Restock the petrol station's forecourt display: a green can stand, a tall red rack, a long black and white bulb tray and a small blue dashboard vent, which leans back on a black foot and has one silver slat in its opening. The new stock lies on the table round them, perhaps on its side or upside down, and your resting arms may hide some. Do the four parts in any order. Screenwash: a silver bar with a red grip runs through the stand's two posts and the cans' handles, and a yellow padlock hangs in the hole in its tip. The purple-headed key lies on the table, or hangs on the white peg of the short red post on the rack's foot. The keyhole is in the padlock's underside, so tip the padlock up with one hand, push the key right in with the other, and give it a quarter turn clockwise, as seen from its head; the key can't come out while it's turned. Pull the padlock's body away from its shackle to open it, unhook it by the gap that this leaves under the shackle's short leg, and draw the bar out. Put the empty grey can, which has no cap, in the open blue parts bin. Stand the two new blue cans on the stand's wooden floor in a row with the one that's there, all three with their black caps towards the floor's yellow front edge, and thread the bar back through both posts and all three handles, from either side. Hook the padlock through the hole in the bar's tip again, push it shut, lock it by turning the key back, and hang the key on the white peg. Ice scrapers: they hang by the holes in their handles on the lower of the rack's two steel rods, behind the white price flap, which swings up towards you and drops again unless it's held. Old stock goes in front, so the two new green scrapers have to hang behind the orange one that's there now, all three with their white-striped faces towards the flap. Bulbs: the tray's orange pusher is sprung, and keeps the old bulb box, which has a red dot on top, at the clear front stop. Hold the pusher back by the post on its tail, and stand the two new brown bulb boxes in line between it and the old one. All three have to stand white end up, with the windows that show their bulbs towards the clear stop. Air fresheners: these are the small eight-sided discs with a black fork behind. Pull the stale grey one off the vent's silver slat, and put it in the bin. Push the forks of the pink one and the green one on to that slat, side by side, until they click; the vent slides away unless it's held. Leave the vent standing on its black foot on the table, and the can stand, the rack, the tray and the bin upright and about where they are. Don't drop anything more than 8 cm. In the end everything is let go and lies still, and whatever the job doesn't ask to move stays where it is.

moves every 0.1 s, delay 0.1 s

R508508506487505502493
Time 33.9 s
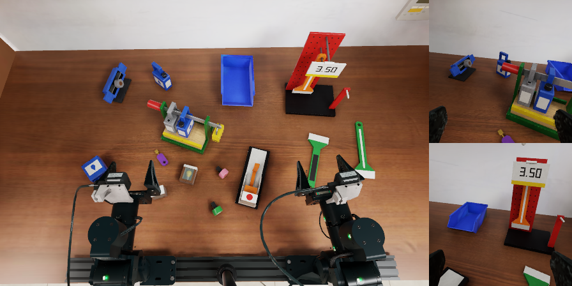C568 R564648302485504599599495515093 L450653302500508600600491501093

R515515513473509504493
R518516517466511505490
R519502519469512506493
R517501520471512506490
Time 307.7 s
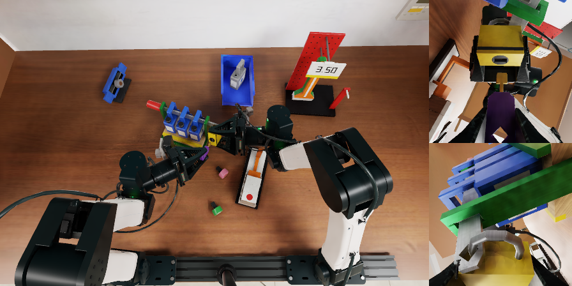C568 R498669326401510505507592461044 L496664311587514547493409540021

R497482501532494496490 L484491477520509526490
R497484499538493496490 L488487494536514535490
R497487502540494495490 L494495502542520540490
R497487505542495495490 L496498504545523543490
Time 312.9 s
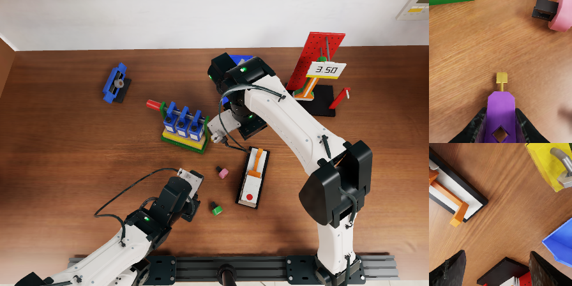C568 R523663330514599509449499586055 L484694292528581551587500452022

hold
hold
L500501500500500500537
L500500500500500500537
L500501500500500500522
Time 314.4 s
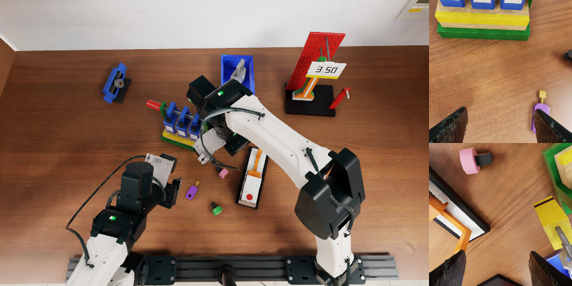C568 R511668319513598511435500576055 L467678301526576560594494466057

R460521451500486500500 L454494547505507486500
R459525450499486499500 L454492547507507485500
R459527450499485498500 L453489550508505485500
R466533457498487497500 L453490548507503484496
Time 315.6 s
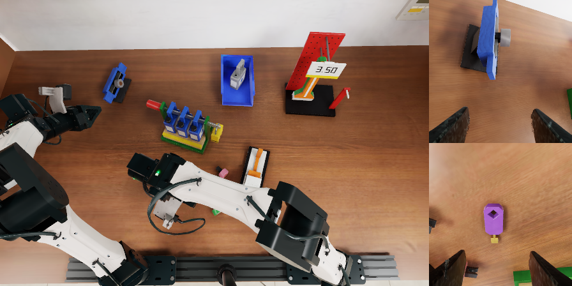C568 R482682292507599516412499548055 L406674354543555572588458479054

R506508501 L515522519498502492500
R507508500 L519518508498502495500
R505506499 L516512504498502496500
R503503500 L510511499497501495500
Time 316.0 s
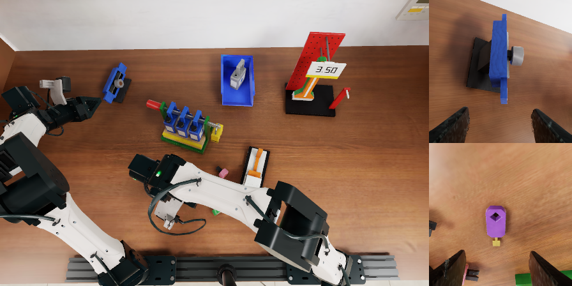C568 R483684291508598515412500548055 L406676361546552572586454479054

R502501501 L507512497497501496500
L506512497497501496500
L506512497497501496500
L506510497498501496500
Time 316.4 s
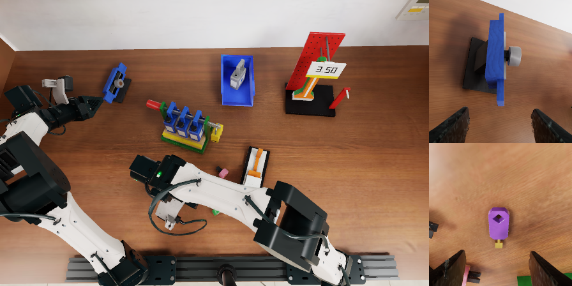C568 R484684291509598515412500548055 L406677361546552572586453479054

L505506497499500497500
L504503497
L503503497
L502500499
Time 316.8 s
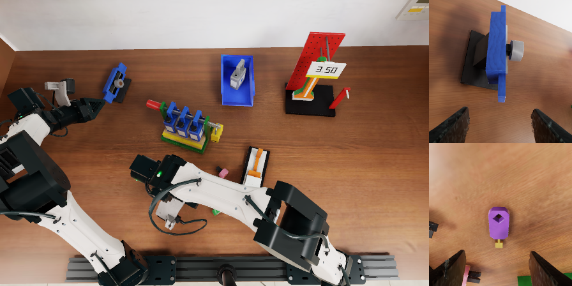C568 R484684291509598515413500548055 L407679361548552571584450480054

hold
hold
hold
hold
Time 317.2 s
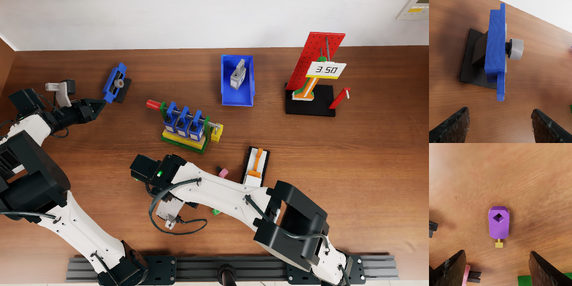C568 R484684291509598515413500549055 L408680360548552571584450480054

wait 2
R500510501
R500520502
R503524502
R504524501
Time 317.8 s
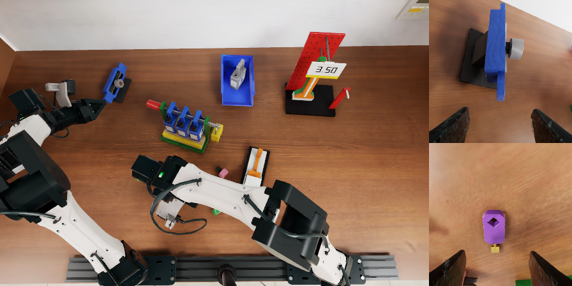C568 R483687292507598516413498549055 L408680360548552571584450480054

R504521500
R502519500
R502513500
R502508500
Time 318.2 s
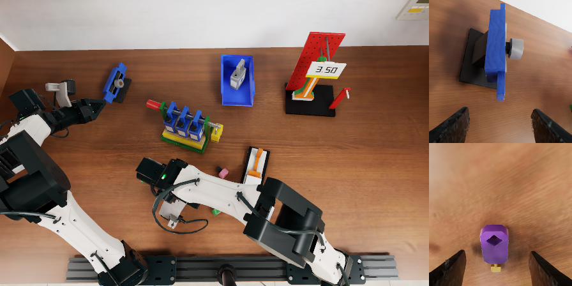C568 R484694292508599515413499549055 L408680360548552571584450480054

R502505500
R501503500
R501503499
R501503499
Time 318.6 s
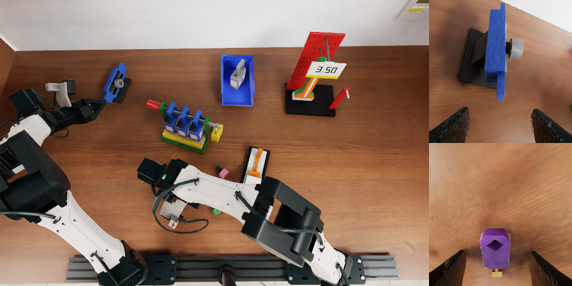C568 R484694292508599515413499550055 L408680360548552571584450480054

R501503499
R500502500
R500501500
hold
hold
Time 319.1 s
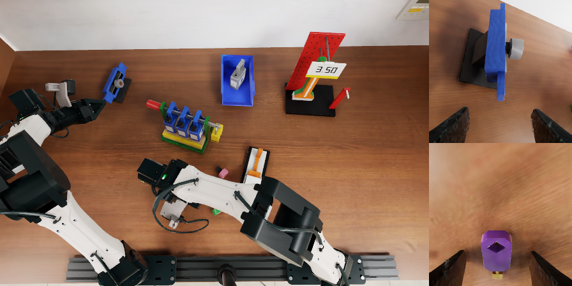C568 R484695292508598515413500549055 L408680360548552571584450480054

R500501500500499500460
R500501500500499500460
R501501499500499499476
R501501499500500499489
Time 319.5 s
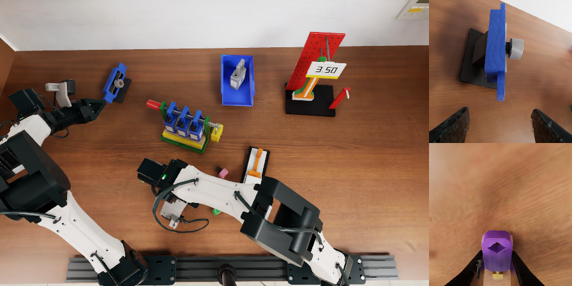C568 R484695293508598515412500548022 L408680360548552571584450480054

R500500499500500500489
R500500499500500500489
R501468502501503504490
R501436504502506509490
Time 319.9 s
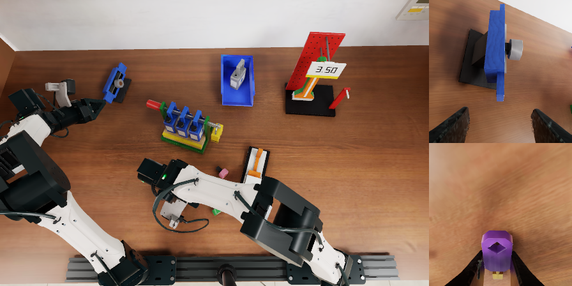C568 R484695292509598515412500548022 L408679360548552571584450480054

R519431513505517520490
R530432524510526534490
R551443526510533537490
R560456523507535534490
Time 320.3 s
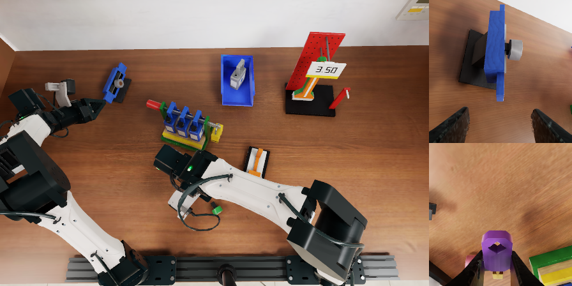C568 R494680298494597522423481561022 L408679360548552571584450480054

R558464521506535533490
R556466521506534535490
R556468521506534536490
R555470521506533537490
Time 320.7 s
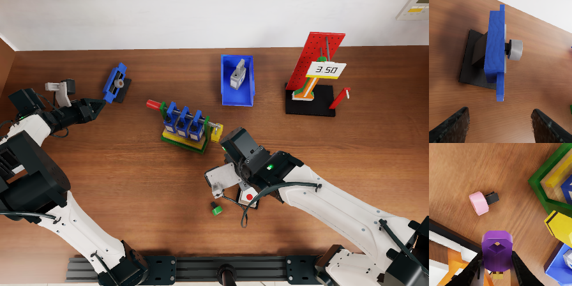C568 R517671308474588539462454580021 L408679360548552571584450480054

R553473520507532537490
R553475520507531537490
R552478519507530537490
R552480520508529538490
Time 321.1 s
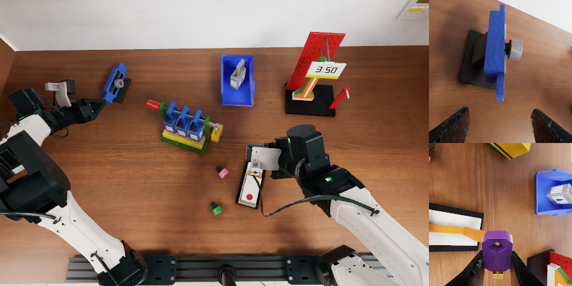C568 R539666318465571561514439578021 L408679360548552571584450480054

R551486520507528539490
R551491519506528539490
R550495519505528540490
R551499519505528540490
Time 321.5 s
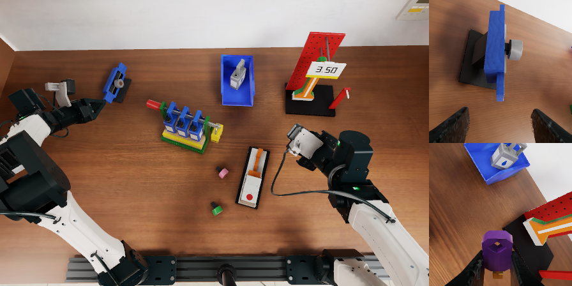C568 R561663327471549582560443556021 L408679360548552571584450480054

R555502520506530541490
R559505521506532541490
R561504525508531541490
R563500530510532541490
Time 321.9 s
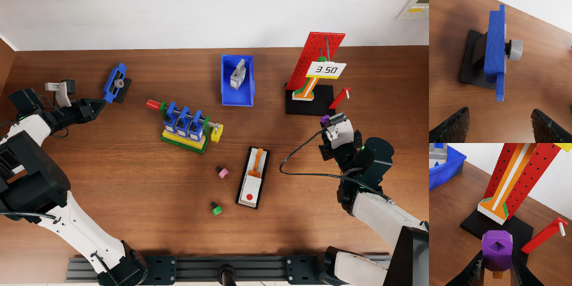C568 R582664336487531594591465524021 L408679360548552571584450480054

R551498534509526534490
R540491541509521527490
R525489534507513516490
R515492524505508508490
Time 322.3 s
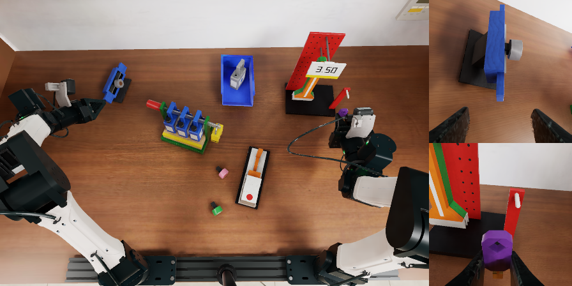C568 R596670345503526596600494499021 L408679360548552571584450480054

R508489514504504504490
R505484512505503502490
R503479511507502501490
R503479511506501500490
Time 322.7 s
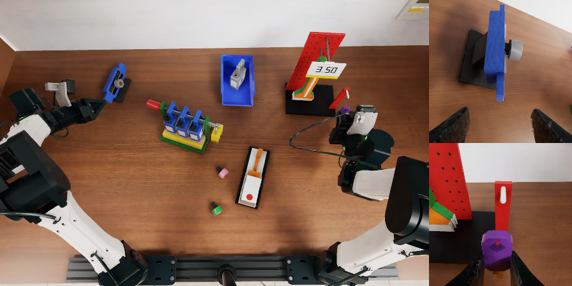C568 R598673347506528596600499494021 L408679360548552571584450480054

R502480510506501500490
R502480511506501500490
R501483508505501500490
R501487505504501500490
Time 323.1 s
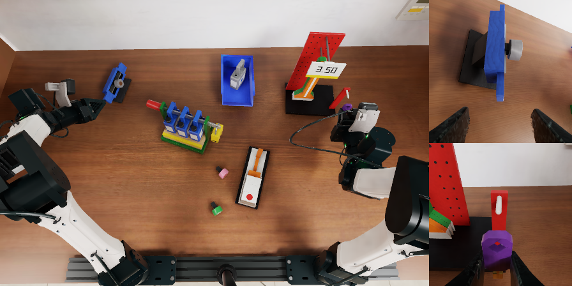C568 R599671349507526596600499493021 L408679360548552571584450480054

R500490503
R499491502
R498493501
R498493501
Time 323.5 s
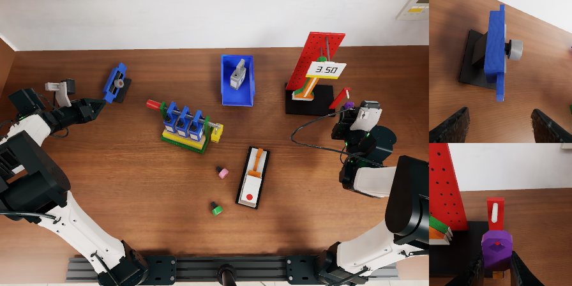C568 R600670350508524597600500492021 L408679360548552571584450480054

R498495501
R499497500
hold
hold
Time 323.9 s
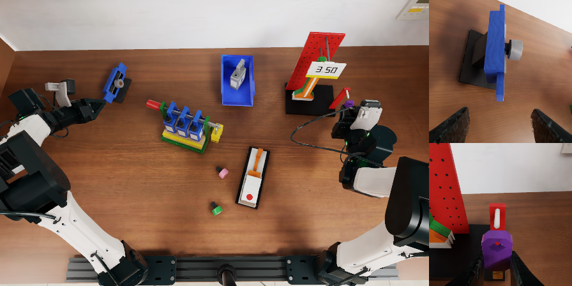C568 R599668350508523597600499492021 L408679360548552571584450480054

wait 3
R500501502
R500501505499499501490
R499501508
R499503509
R498507505497499502490
R499511502496500502490
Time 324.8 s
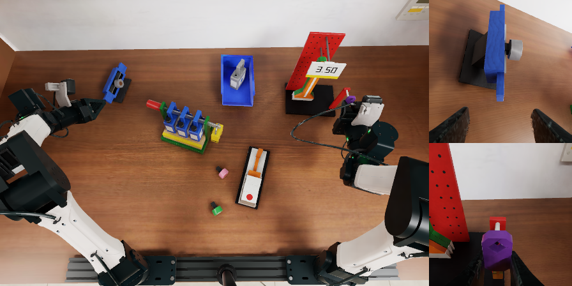C568 R599665352507521598600499493021 L408679360548552571584450480054

R499512500496500502490
R499511500497500502490
R500511500497500501490
R500511500497500501490
R500510500497500501490
R500510500497500501490
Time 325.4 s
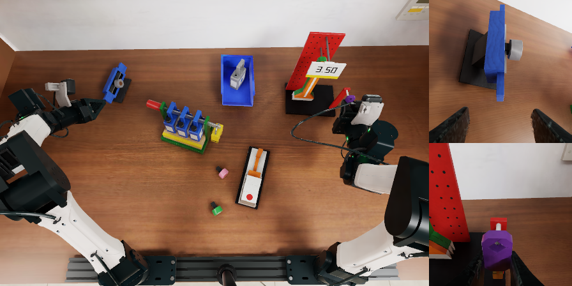C568 R599666353507521597600500493021 L408679360548552571584450480054

R500508500
R500505500
hold
hold
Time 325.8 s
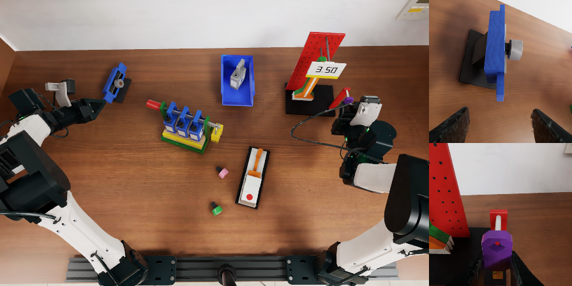C568 R599668353507524597600500493021 L408679360548552571584450480054

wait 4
R500500501
hold
hold
R500501501
hold
hold
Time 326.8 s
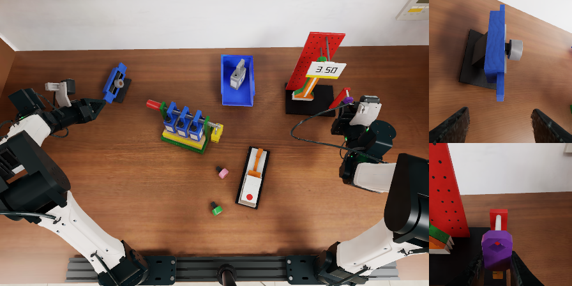C568 R599669353507524597600500493021 L408679360548552571584450480054

R500500501
hold
R500500502
hold
hold
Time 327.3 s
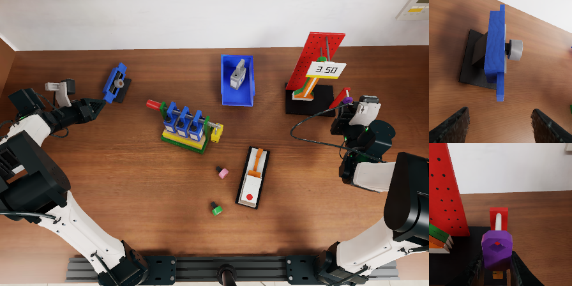C568 R599669353507524597600500493021 L408679360548552571584450480054

R500499501
R500499501
R500499502
hold
R500500501
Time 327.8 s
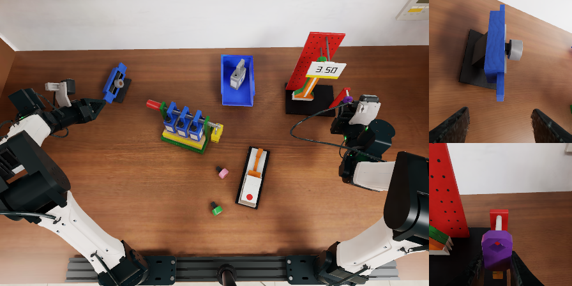C568 R599669354507524597600500493021 L408679360548552571584450480054

R500500501
hold
R500500502
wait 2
R500501501
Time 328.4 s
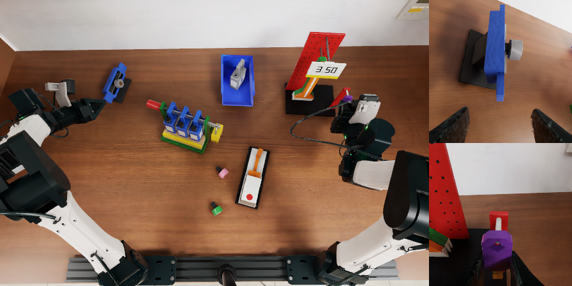C568 R599669354507524597600500493021 L408679360548552571584450480054

hold
R500501501
hold
hold
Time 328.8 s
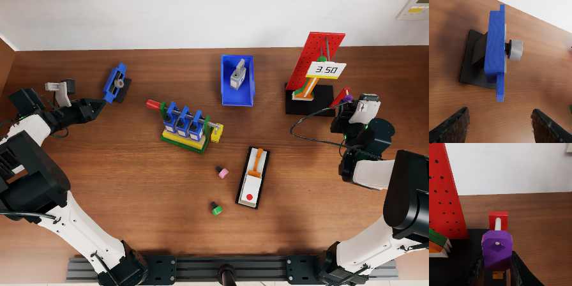C568 R599669355507524597600500493021 L408679360548552571584450480054

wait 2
R500500504
R500500508
R501501510
R501502510
R502502506
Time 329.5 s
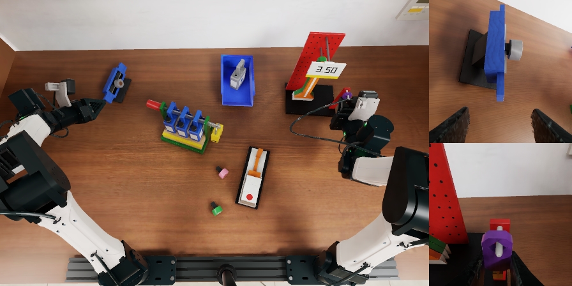C568 R599669357506523597600500493021 L408679360548552571584450480054

R501502503
hold
R501502500
R500502500
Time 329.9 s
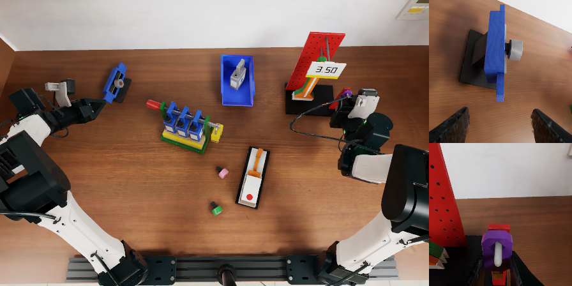C568 R599669359507523597600500493021 L408679360548552571584450480054

R500502500
hold
hold
hold
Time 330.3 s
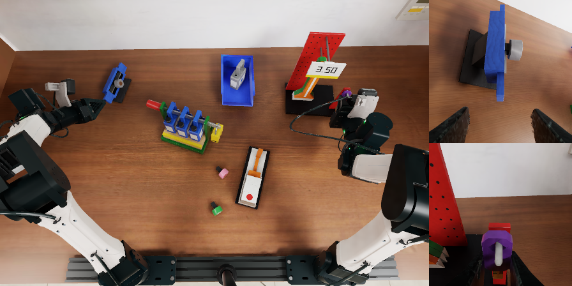C568 R599669359507524597600500493021 L408679360548552571584450480054

R501500499500500500540
R500500499500500500540
R500500499500500500526
hold
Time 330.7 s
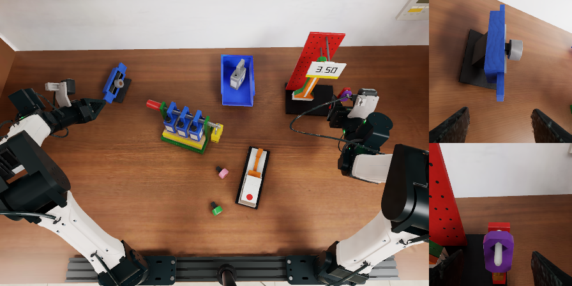C568 R599669359507524597600500493060 L408679360548552571584450480054

hold
hold
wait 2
R499498488 L505506508
R499495476 L510511515
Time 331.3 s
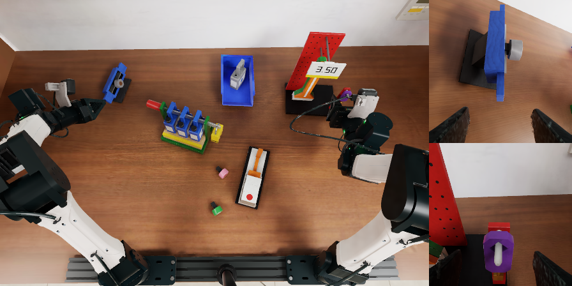C568 R599669359507524597600500493063 L407679361547551571584450480054

R497493465 L513515517
R497486462 L513521516497500498500
R501486467 L509525513495499497500
R501489473 L507526513495499497500
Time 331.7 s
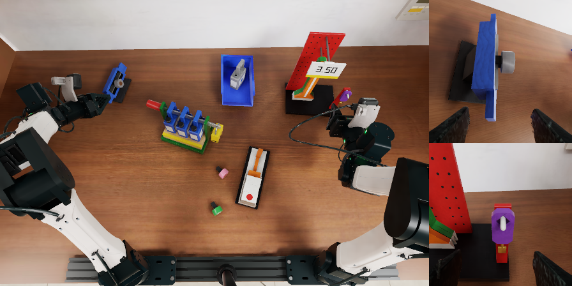C568 R598668350508525597600500492063 L411680365548550572585453477054

R500494482 L503518512497499498500
R499498488 L500512509
R499500491 L498509507
R500500492 L497509506
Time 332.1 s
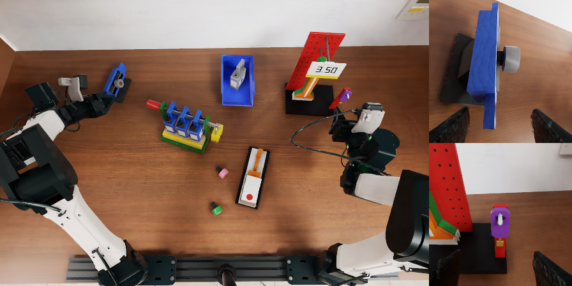C568 R598666346508524597600501492063 L413683367548551571584451478054

R500499492 L497509506
R500499492 L498510505
R500499494 L499510503
R500500497 L500506502
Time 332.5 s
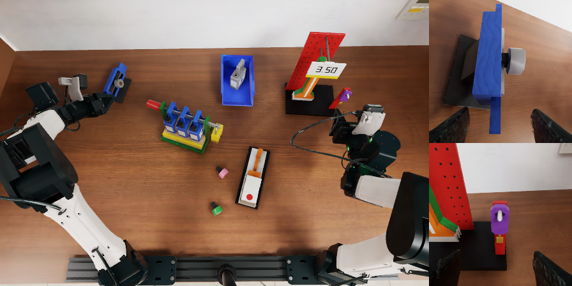C568 R598666345507524597600501492063 L413684368548551571584450479054

L500502502
hold
hold
hold
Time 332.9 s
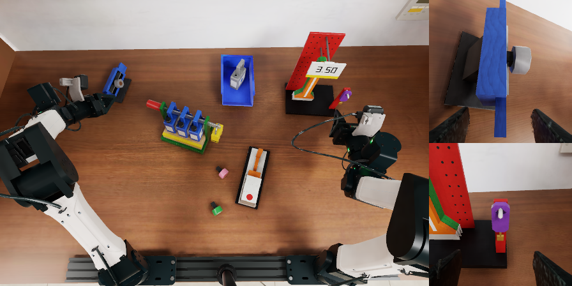C568 R598666344507524597600501493063 L413685368548552571584450480054

hold
L500500500500500500460
L500500500500500500460
L500500500500500500468
